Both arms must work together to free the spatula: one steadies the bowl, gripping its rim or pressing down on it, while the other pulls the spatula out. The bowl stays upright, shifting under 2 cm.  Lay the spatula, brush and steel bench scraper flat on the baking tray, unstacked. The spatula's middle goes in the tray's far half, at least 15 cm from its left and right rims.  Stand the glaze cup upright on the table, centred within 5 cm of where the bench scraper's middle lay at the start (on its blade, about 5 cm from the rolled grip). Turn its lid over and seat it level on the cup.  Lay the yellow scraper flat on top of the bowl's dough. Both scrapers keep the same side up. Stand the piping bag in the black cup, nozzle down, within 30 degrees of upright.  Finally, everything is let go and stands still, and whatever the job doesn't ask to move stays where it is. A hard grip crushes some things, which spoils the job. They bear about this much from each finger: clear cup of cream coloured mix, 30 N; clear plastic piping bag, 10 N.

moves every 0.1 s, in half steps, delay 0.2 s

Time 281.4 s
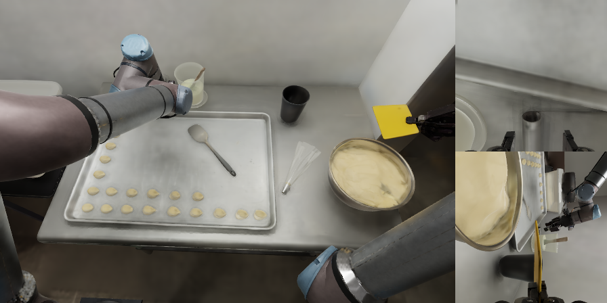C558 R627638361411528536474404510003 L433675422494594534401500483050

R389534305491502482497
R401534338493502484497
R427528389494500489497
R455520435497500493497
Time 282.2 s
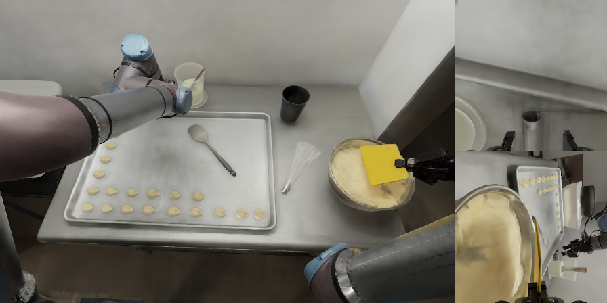C558 R610643330415538535464408515003 L433675422494594534401500483050

hold
hold
hold
hold
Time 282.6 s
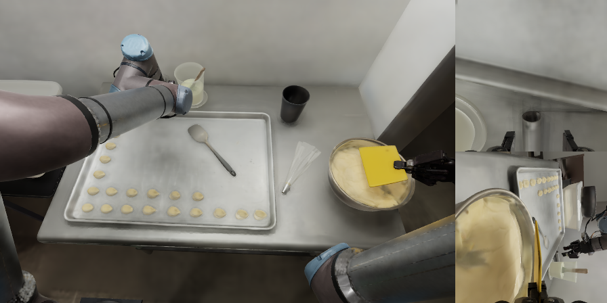C558 R610643329415539535464408515003 L433675422494594534401500483050

hold
R502510500
R502518500
R502528500
R500534500
R500536500
R500534500
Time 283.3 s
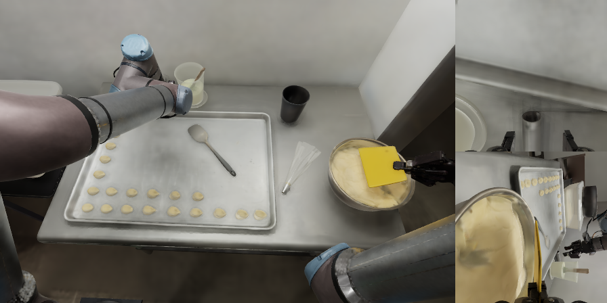C558 R610645329415539535464408514003 L433675422494594534401500483050

R500526500498500500514
R500518500498500500510
R498510500498500500510
R498506500500500502510
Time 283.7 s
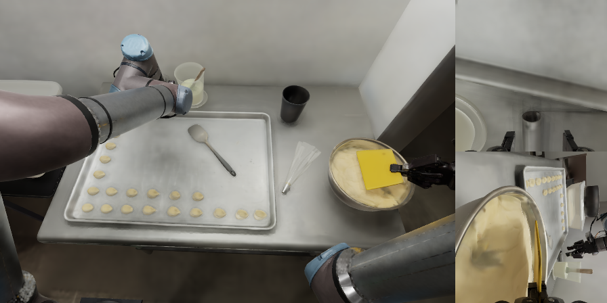C558 R610648329415539535464408514003 L433675422494594534401500483050

R498504500
hold
hold
hold
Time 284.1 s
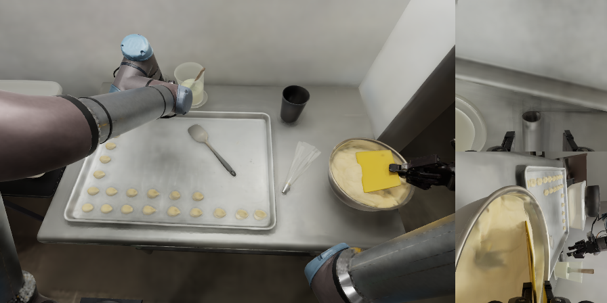C558 R610649329415539535464408515013 L433675422494594534401500483050

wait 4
R511500496
R522500492
R533500488
R539500485
